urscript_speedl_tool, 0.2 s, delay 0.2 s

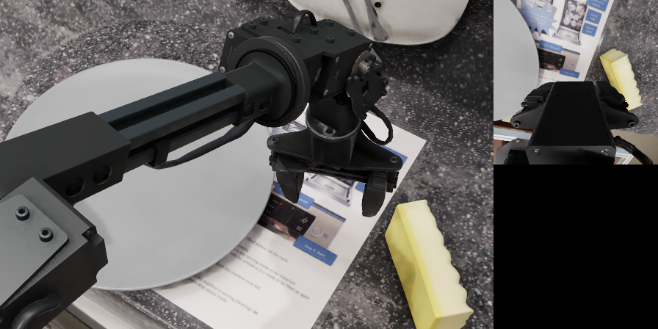R 70 488 297, 8 100 -1, 96 -8 -27, 52. Camera 579, 0 83 55, 100 0 0

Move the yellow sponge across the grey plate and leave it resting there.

speedl(in_tool([-0.026, 0.098, 0.000, 0.09, 0.00, -0.54]), a=5)
rq_move(0)
